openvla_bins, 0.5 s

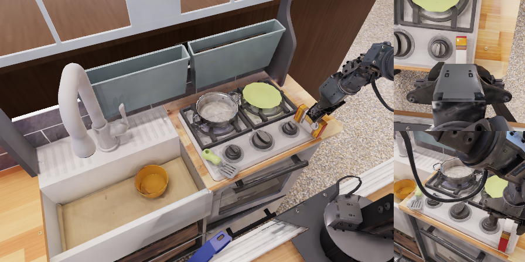R 272 -42 568, -14 45 88, 85 -40 34, 40. Camera 491, 0 -61 -79

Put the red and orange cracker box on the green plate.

127 129 129 128 128 128 182
